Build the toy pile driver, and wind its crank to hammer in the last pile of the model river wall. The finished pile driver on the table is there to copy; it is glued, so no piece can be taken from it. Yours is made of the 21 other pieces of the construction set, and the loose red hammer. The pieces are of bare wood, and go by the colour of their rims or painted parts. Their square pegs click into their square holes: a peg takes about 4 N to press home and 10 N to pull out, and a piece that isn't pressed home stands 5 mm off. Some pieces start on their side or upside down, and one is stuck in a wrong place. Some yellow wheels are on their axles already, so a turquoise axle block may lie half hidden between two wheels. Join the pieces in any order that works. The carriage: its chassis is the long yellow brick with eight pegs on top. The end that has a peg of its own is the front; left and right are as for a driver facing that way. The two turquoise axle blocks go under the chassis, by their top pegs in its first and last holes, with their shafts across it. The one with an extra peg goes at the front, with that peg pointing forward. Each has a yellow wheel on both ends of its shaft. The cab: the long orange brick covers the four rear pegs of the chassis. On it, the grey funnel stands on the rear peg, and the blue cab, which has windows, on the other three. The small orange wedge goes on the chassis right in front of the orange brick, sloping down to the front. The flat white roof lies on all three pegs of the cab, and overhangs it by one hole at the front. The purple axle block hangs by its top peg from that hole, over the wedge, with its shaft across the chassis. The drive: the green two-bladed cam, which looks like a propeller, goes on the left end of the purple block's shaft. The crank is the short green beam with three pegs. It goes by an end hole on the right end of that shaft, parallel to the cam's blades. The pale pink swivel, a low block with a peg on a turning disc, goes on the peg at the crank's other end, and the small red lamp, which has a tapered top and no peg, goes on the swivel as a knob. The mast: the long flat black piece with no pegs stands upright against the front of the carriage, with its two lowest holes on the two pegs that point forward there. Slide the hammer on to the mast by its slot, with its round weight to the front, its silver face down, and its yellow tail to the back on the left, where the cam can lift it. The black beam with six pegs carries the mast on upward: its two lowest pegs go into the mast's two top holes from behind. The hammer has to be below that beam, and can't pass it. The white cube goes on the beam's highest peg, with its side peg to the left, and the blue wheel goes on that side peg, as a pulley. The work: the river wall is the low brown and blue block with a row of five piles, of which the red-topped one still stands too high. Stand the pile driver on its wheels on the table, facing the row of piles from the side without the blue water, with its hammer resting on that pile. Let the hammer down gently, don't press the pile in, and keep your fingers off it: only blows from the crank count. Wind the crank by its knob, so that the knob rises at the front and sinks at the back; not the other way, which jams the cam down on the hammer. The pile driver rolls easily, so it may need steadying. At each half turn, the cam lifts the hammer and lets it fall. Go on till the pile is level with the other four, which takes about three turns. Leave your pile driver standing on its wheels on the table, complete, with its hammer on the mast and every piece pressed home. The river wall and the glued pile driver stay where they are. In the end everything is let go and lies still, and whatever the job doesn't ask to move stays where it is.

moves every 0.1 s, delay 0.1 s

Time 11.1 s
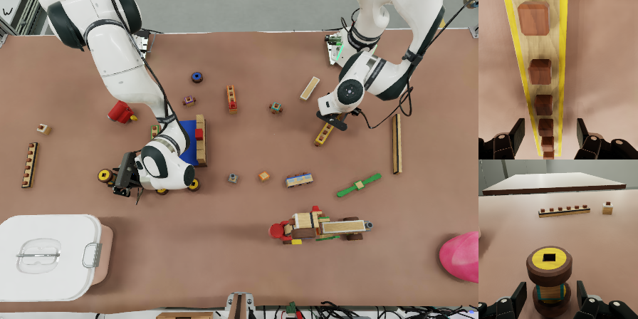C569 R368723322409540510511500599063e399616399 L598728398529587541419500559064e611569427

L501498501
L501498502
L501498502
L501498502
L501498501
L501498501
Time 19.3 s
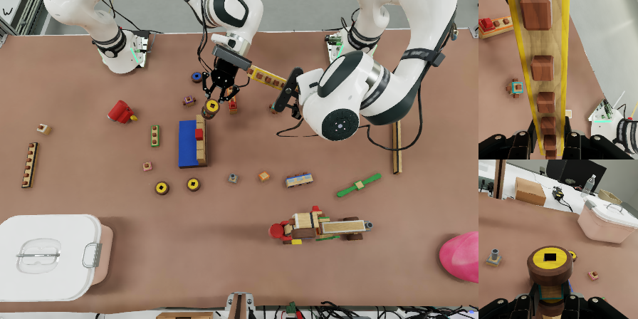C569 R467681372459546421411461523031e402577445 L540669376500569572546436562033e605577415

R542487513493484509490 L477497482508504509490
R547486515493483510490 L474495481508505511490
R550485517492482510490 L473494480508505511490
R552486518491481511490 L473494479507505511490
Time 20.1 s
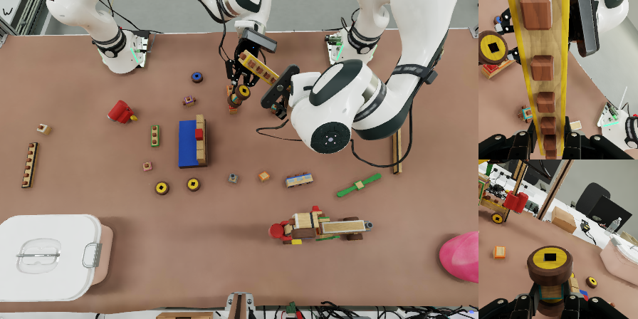C569 R491678382478533408415447501031e411583449 L529660371495564577565444551033e603585406

R547488514488483512490 L487506487505500503490
R550487514487482512490 L492509489505500501490
R541488512488485510490 L494511490504500500490
R541488510487484511490 L496512491504499500490
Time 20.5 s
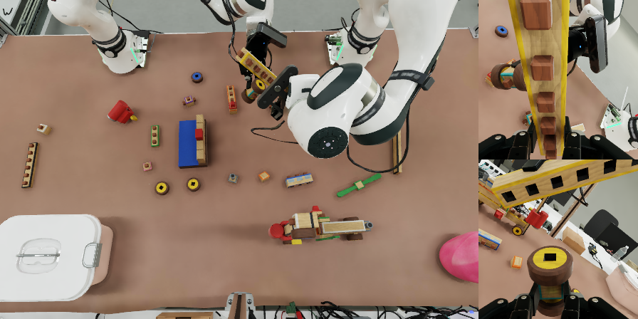C569 R503677385490524403422438493031e416588451 L526658369493563578568446550033e602588404

R541487508486484512490 L496512491504499499490
R534487506487486510490 L496512492504499499490
R531487503487487510490 L496512492504499499490
R529486501486487510490 L496511493503499499490
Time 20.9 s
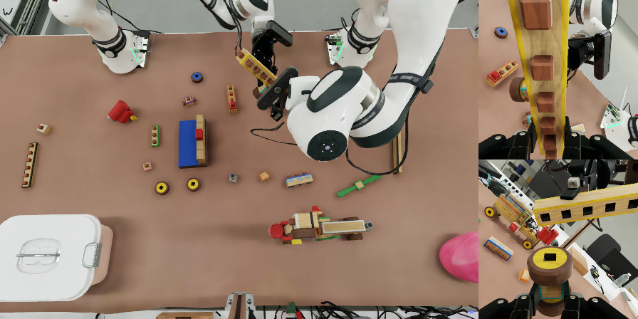C569 R513677387501514401430429489031e419592452 L525659368493561579569446548033e601590402

R524486500488489508490 L498510495502499498490
R521486498489490507490 L499506497
R519486496490491506490 L501503499
R517486497492492505490 L502500500
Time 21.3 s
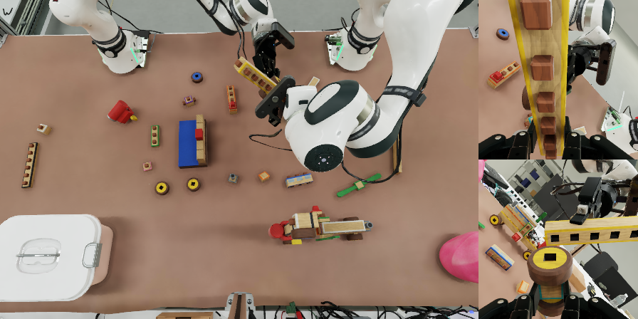C569 R517676385507506400436423490031e421594452 L524661367492559581567444548033e601593399

R515488498493493503490 L503499501
R515489498495494502490 L504499501
R516489498496495502490 L504500501
R516490497497495502490 L504500501
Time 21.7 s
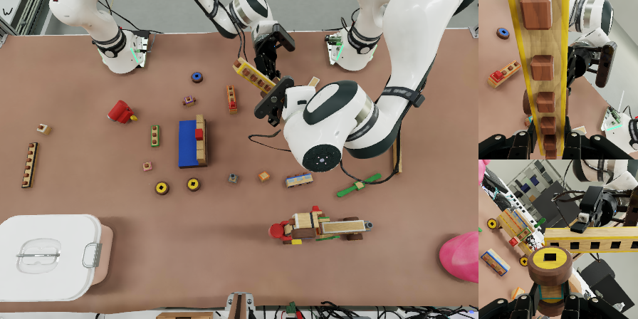C569 R518674383508504400438422492031e421594452 L524661366493559580567444548033e600594399

R517490496497495501490 L503499502
R516492498497494501490 L502499502
R514493500497494501490 L502499502
R513494502497495501490 L502499502
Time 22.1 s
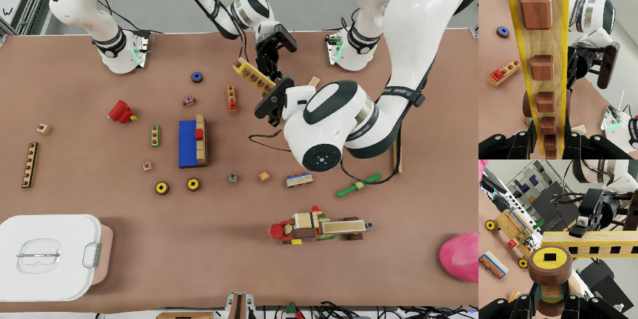C569 R519673381508503400438422492031e421594452 L524661366493560580567444548033e600593399

R512494503497495501490 L502500502
R512494503497495501490 L502501502
R512493503497495501490 L502501502
R509495503498496501490 L502502501
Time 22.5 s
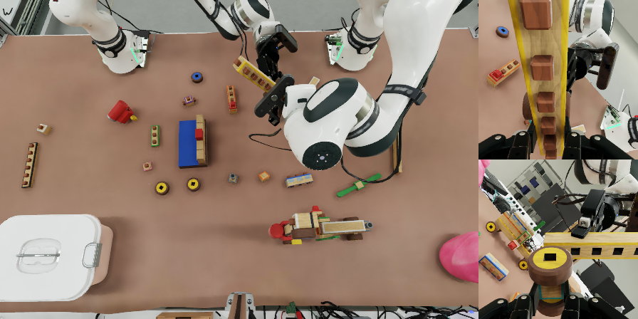C569 R521673381510502401438422492031e422595452 L525661367494560580567443548033e600593400

R506496503498497501490
R503497503 L501501498
R501498502 L500501498
L499500498
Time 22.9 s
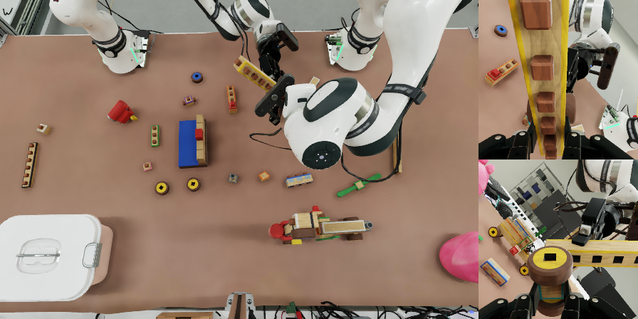C569 R523672382513501401439421492031e422595452 L525661367494560580567443548033e600592400

L499500498
L498500499
hold
hold
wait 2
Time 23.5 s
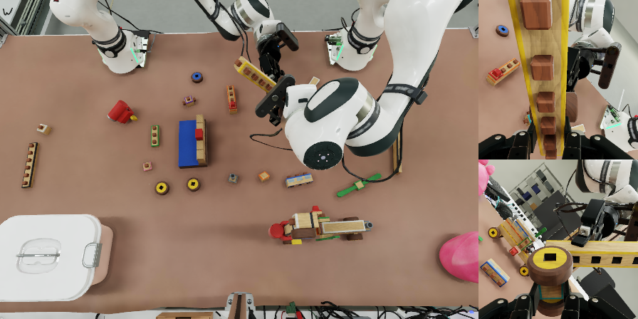C569 R523672382513500401439421492031e422595453 L525661367493560580567443548033e601592400

R499500499
R499499499501501499490
R500499498500501498490
R500499497500501497490
R500498496500502497490
R501498495500502496490
R502498494500502496490
R503498493500502496490
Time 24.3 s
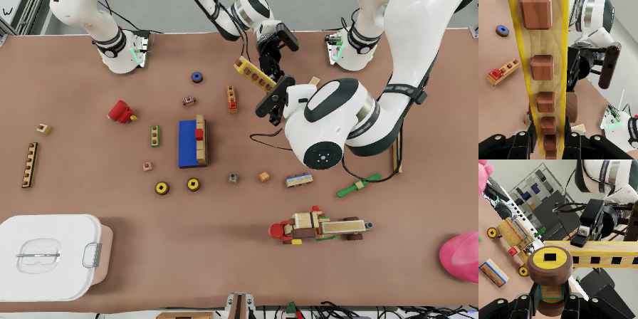C569 R523671381512500401439421492031e422595452 L525661367493560580567444548033e601592400

R503499494501502497490
R503500494501501497490
R503501495
R503502496
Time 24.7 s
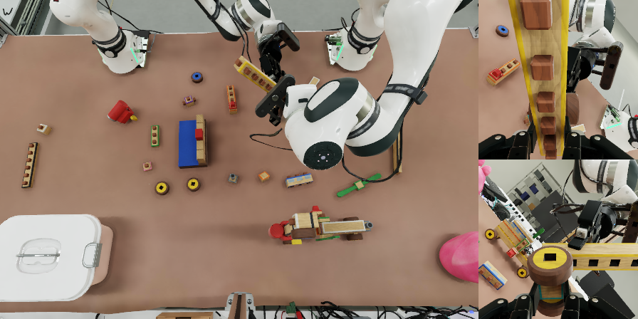C569 R523670380512500401438422493031e422595452 L525661367493560580567444548033e601592400

R503502496
R503502496
R503502496
R503502496
R503502496
R502502498
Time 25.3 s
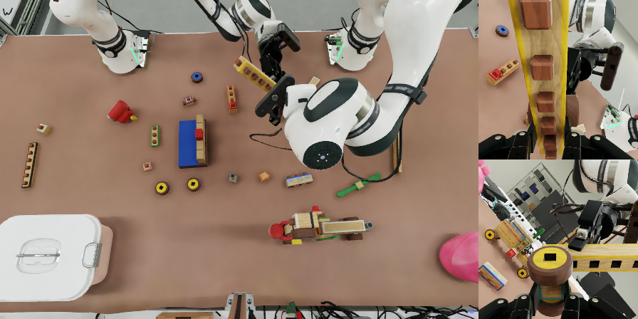C569 R523670379512500401438422493031e422595452 L525661367494560580567444548033e601592400

R502502499
R501502500
hold
R500500500
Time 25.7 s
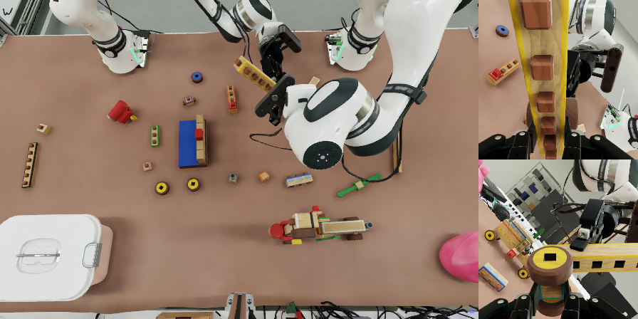C569 R524671379511500401437423493031e422596452 L525661367494560580567444548033e601592400

hold
R500498499
R500498498
R500498498
R501498498
R501498497
R501498496
R502497496
R502498496
R502498496
R502498496
R502498496
R502498496
R501498497
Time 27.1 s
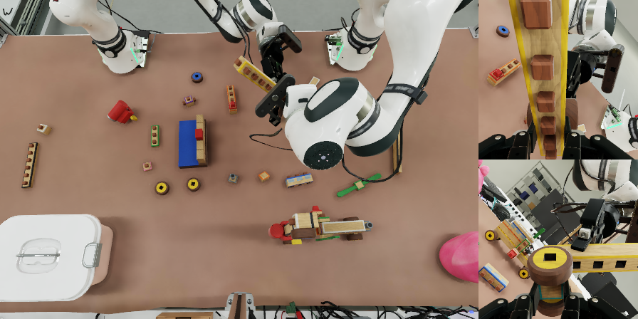C569 R524671378511501401436423492031e422596451 L525661367493560579567444548033e601592400

R501498497
R501498498
R500498498 L500501502
R500498499 L500501502
